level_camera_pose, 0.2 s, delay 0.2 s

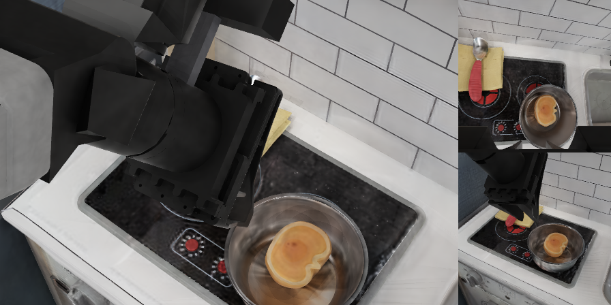R -3 477 284, 48 81 33, 79 -23 -57, 30. Camera 596, 0 82 58, 100 0 0
R499619321548581533579477443030

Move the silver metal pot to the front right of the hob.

R499619321548582533579477442030
